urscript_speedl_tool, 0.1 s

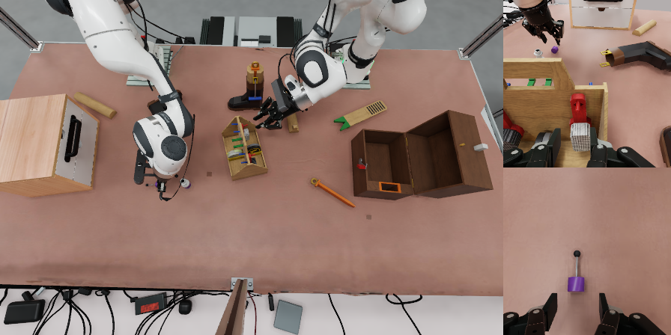R -373 870 246, -46 89 -1, -3 -1 100, 51. L 24 783 460, -79 58 -18, -22 0 97, 36. Camera 936, 0 95 32, 100 0 0

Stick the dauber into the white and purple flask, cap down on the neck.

speedl(in_tool([0.000, 0.000, 0.000, 0.00, 0.00, 0.00]), a=5) # right
rq_move(106) # right
speedl(in_tool([0.000, 0.000, 0.000, 0.00, 0.00, 0.00]), a=5) # left
rq_move(153) # left
